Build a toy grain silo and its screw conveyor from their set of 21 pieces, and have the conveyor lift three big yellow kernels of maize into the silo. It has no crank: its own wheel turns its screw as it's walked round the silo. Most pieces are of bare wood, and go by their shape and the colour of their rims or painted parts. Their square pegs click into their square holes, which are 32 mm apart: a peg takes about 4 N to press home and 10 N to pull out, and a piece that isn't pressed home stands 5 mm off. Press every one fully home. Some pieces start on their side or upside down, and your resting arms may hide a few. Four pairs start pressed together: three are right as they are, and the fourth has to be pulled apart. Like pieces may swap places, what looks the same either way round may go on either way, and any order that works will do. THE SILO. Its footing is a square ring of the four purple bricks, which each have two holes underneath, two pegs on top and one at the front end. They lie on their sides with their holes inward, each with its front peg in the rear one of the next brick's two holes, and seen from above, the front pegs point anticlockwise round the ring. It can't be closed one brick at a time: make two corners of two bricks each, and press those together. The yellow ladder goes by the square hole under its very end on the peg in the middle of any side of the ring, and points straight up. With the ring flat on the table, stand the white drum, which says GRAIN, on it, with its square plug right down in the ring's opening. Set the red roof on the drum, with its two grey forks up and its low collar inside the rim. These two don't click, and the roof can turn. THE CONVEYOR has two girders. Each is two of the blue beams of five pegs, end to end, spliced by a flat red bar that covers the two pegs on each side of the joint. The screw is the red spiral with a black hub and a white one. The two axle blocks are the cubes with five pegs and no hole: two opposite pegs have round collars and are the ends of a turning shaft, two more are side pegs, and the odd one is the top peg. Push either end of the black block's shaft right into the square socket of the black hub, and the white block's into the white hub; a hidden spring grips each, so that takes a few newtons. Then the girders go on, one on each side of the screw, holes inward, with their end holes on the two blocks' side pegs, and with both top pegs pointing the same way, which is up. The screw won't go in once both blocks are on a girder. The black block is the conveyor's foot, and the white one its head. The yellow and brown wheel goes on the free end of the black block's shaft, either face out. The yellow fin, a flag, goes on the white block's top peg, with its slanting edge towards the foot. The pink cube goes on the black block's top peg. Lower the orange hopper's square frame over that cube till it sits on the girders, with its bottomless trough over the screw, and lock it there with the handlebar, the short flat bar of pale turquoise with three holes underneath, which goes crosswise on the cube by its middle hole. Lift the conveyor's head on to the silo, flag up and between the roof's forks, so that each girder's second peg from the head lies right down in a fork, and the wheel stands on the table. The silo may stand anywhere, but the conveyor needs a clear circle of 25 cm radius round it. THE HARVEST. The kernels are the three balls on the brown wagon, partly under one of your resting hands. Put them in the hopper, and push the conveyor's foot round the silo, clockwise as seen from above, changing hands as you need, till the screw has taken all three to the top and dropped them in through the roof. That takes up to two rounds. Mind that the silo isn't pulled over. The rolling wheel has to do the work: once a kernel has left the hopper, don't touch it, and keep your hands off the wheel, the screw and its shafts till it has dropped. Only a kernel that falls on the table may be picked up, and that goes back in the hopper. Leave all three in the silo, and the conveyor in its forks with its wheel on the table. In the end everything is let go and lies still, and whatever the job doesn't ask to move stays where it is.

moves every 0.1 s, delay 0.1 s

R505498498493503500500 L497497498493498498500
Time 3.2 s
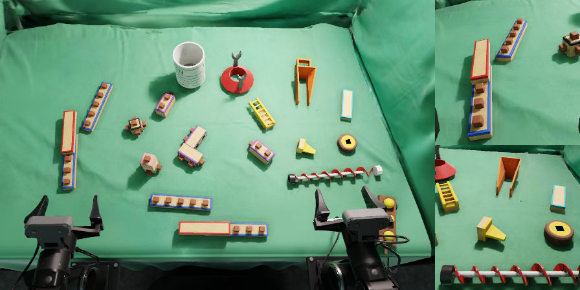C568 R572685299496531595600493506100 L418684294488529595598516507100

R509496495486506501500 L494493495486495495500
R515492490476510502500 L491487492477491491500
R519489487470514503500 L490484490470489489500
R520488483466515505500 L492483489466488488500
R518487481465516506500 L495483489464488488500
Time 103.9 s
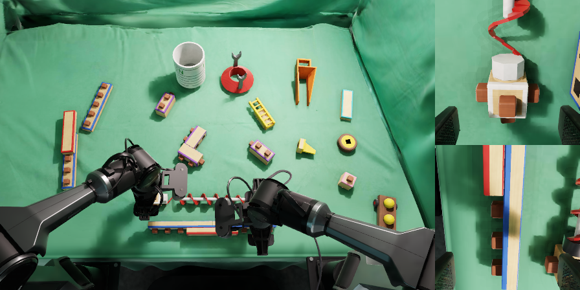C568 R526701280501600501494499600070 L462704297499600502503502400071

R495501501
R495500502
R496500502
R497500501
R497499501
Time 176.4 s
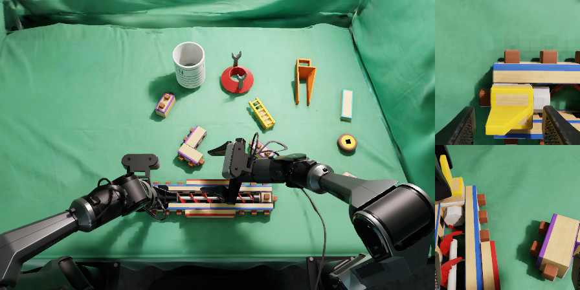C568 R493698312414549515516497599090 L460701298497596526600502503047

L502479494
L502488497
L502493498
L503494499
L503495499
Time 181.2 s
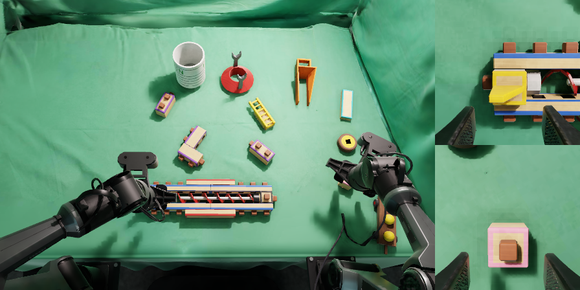C568 R588708308515597521588497452050 L461695296498596527600502502047

R506526507
R504515505
R502506503
R501501502
hold
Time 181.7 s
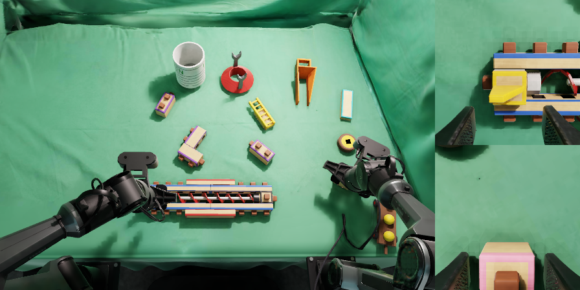C568 R589716310515596522588498452050 L461695296498596527600502502047

hold
hold
hold
hold
R500499500500499500460
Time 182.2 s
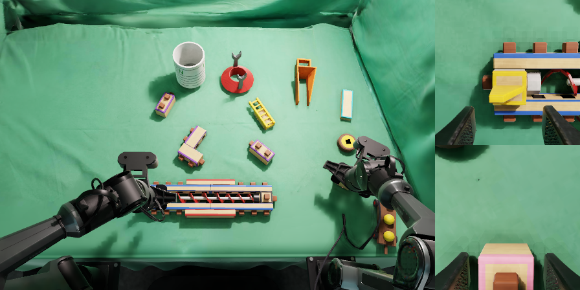C568 R589716310515596522588497452050 L461695296498596527600502502047

R500499500500499500460
R500500500500500500466
R500500500500500500470
R500500500501500500470
R500500500500500500470
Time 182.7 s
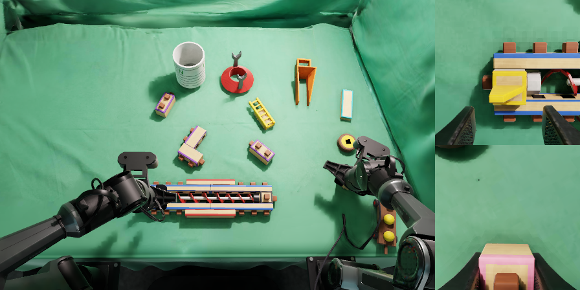C568 R589716310515596522588497453031 L461695296498596527600502502047

R500485500
R500470500
R476465505500494501490
R452469509499488501490
R432478508499483502490
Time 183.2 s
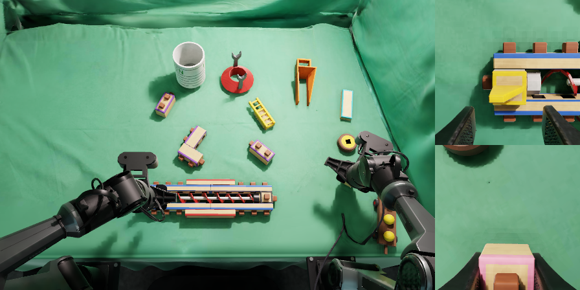C568 R583708311514596523591496459031 L461695296498596527600502502047

R425484504500483502490
R423487495500483501490
R424487489500482500490
R428487481500482499490
R431487475501483499490
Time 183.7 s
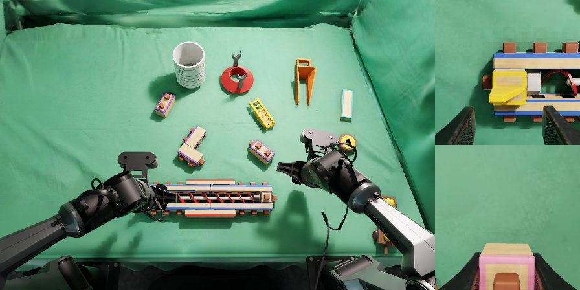C568 R555703309506597525599498484031 L461695296498596527600502502047

R442492473501486499490
R452497473501488499490
R473506483500493499490
R488513492500497499490
R497511498
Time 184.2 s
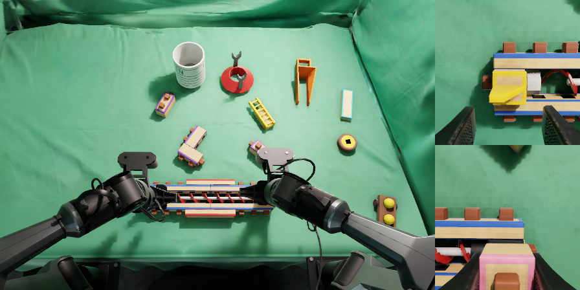C568 R534702298501596527600498503031 L461695296498596527600502502047

R500507499
R500502500
hold
hold
R499500499
R499500498
